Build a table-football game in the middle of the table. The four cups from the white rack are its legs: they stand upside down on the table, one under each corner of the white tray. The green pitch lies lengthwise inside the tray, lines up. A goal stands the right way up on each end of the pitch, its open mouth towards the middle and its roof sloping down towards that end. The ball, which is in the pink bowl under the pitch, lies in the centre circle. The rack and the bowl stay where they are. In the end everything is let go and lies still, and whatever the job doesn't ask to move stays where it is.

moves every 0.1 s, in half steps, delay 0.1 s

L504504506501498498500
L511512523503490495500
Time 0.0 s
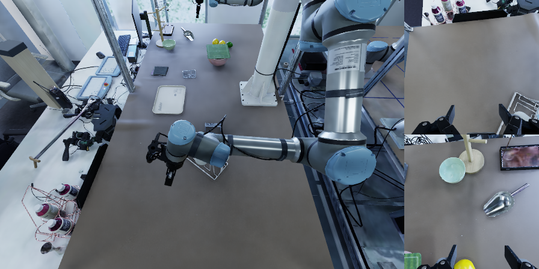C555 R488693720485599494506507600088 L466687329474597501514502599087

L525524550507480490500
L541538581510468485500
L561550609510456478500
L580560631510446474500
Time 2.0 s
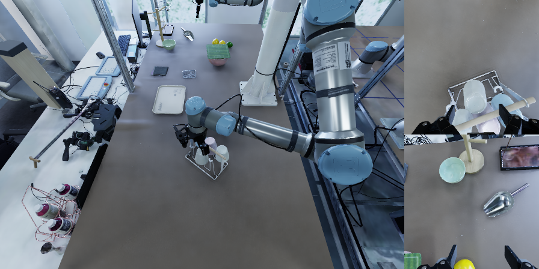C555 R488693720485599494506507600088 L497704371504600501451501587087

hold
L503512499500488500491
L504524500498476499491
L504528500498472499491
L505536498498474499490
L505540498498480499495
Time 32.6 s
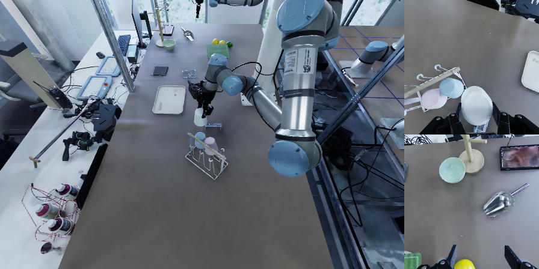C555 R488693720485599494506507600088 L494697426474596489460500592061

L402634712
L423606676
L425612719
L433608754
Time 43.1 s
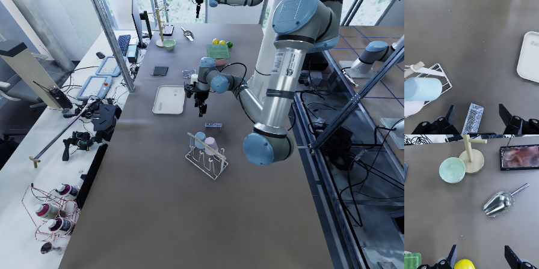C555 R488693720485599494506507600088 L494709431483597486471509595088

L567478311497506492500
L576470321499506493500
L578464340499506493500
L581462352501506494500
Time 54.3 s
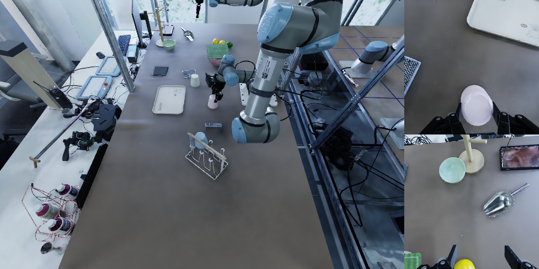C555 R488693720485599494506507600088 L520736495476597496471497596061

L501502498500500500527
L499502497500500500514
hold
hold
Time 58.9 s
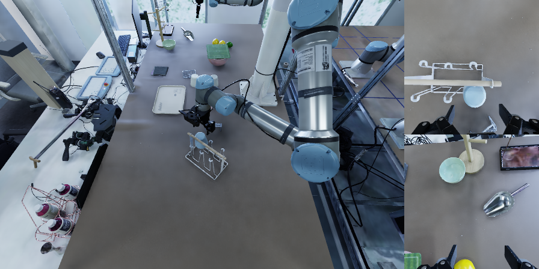C555 R488693720485599494506507600088 L498704398494600493420499560088

hold
hold
hold
hold
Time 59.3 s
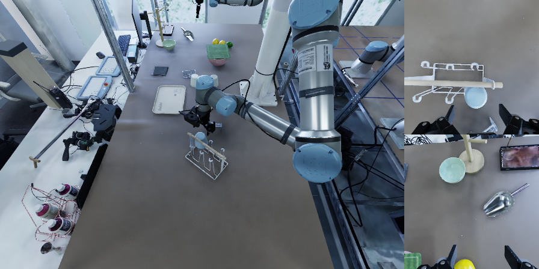C555 R488693720485599494506507600088 L498703398494600494420499560088

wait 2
L499514502501500498490
L499526502500500496490
L497538501500500496490
L497536501
L498538499500500496495
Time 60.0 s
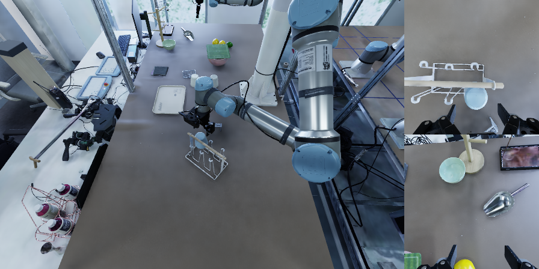C555 R488693720485599494506507600088 L498706398495600494420500560078

L498540499
L498544499
L498538499
L498540499
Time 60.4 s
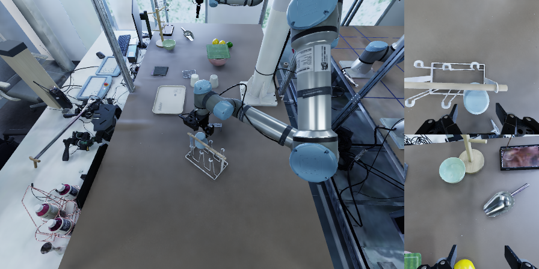C555 R488693720485599494506507600088 L498710397496600494420501560078

L499542497
L499546497
L499538497
L498528499500500500460
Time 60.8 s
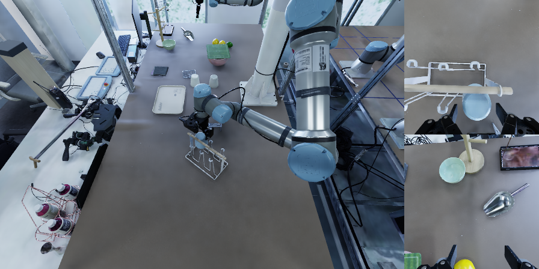C555 R488693720485599494506507600088 L498715397497600494420501560078

L500518500500500500460
L500512500500500500460
L500506500
L500504500500500500460
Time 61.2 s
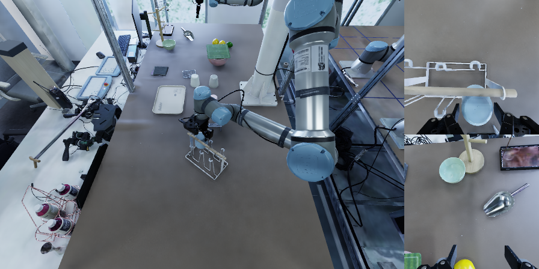C555 R488693720485599494506507600088 L497717397496600494420501560061

L500504500500500500460
L501504498500500500460
L503504499500500500460
hold
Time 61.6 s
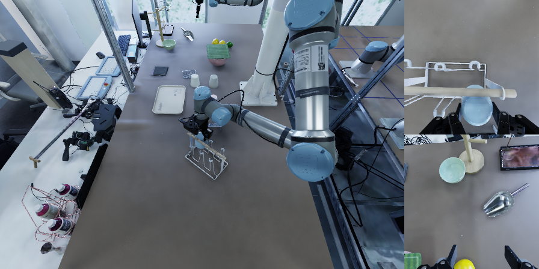C555 R488693720485599494506507600088 L497717397496600494420500560061

L503502499
L503502499
L503502499
L507498503495498502490
L510492507490498506490
L516484514484498510490
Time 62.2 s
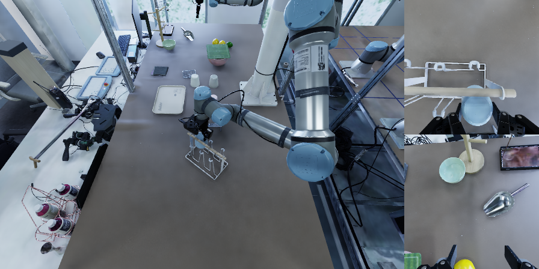C555 R488693720485599494506507600088 L497717398495600493420500560061

L520476518482500514490
L521464521482500514490
L520452523485500513490
L517428519489500508490
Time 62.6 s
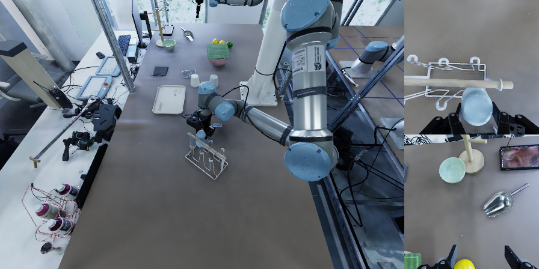C555 R488693720485599494506507600088 L499714400490599486420500560061

L516406517493500506490
L512376512
L507354508
L502358514
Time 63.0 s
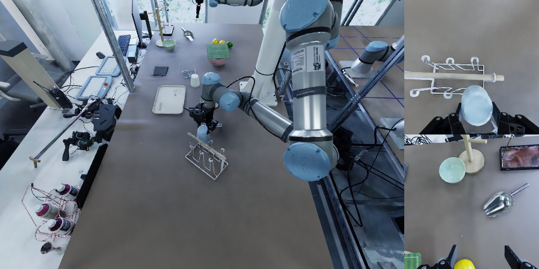C555 R488693720485599494506507600088 L501703402488598483420500560061

L500372520
L495394535
L493410548
L494436541
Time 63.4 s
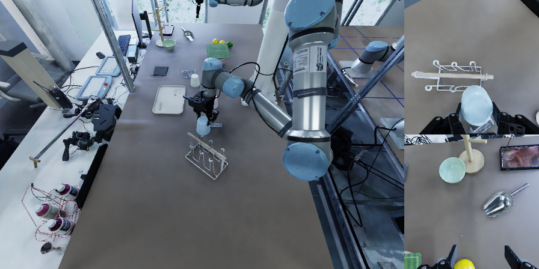C555 R488693720485599494506507600088 L501690404488598483420500560061

L494458531
L497476516
L498486508
L500492504
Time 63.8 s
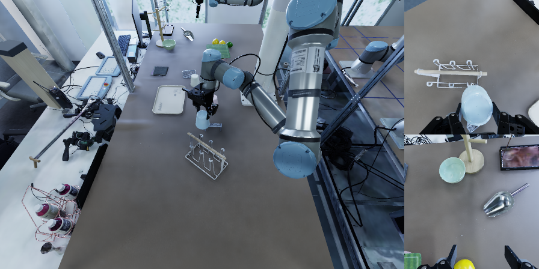C555 R488693720485599494506507600088 L500684408488598483420500560061

L499494502
hold
hold
hold
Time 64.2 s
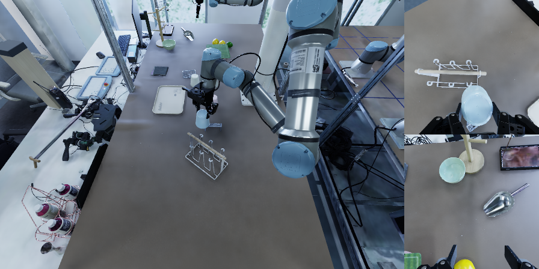C555 R488693720485599494506507600088 L500683409488598483420500560061

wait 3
L494510508
L470536535
L441574578497500501490
L410618634
L389654697
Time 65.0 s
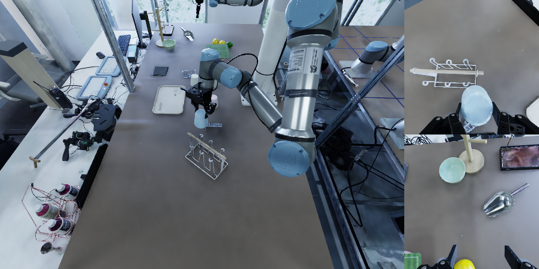C555 R488693720485599494506507600088 L497686412488598483420500560061

L410630672
L413646718497500501490
L443606668
L446622718
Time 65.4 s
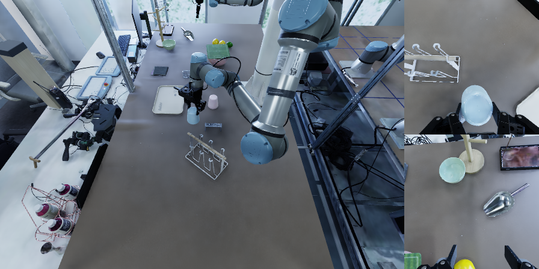C555 R488693720485599494506507600088 L485703434487598482420501560061

L460632762497500501490
L471606721
L487608753
L496576686
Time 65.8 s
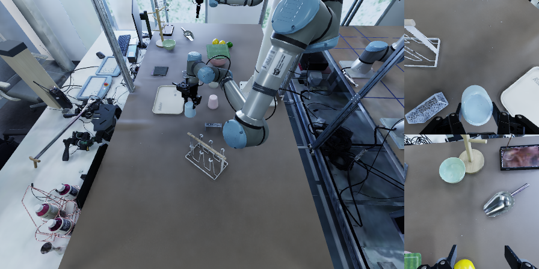C555 R488693720485599494506507600088 L479719463487597481420501560061

L509574701499500502490
L517566694
L520554669
L518538626
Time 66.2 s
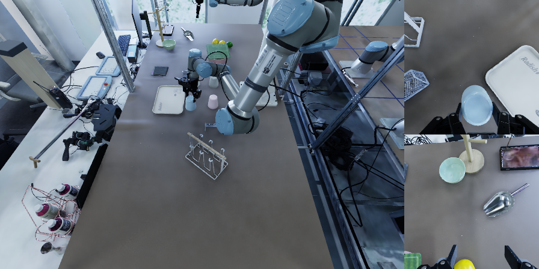C555 R488693720485599494506507600088 L479727487486597481420501560061

L513524579
L508514544
L505508522
L504504511
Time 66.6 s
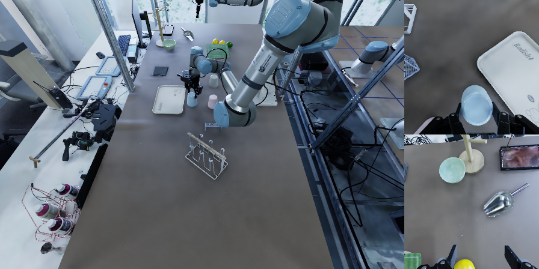C555 R488693720485599494506507600088 L481730496486597481420500560061

L504502506
hold
hold
hold
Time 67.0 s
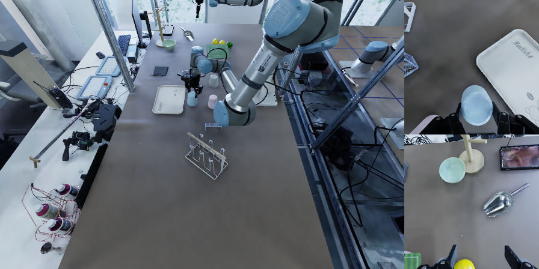C555 R488693720485599494506507600088 L481730497486597481420500560061

L500500496
L500500496
L500500496
L500500496
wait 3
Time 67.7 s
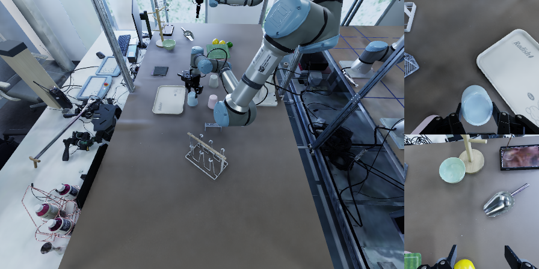C555 R488693720485599494506507600088 L481730496486597481420501560061

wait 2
L497510501
L497524501
L499536502
L499534502
L501530503
L504526502
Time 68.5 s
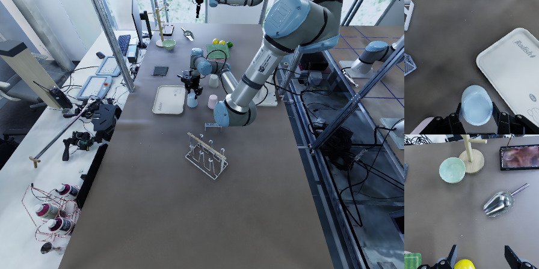C555 R488693720485599494506507600088 L481733497486597481420500560061

L504520502
L504518502
L504514502502500501527
L504510502502500501527
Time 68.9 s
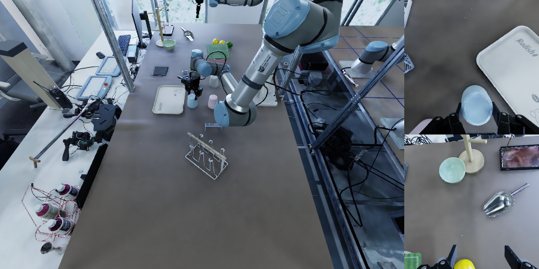C555 R488693720485599494506507600088 L481735497486597481420500560061

L504506502500500500527
L504504502500500500527
L504504502500500500527
L504504502500500500514
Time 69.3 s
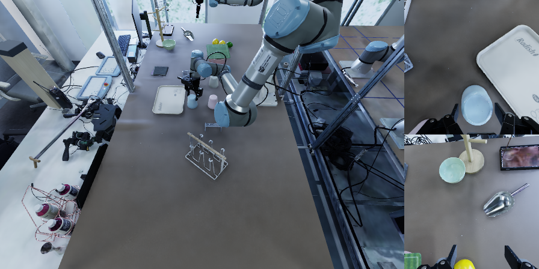C555 R488693720485599494506507600088 L481736497486597481420500560088

hold
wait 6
L500488500
L503476504
L506448510
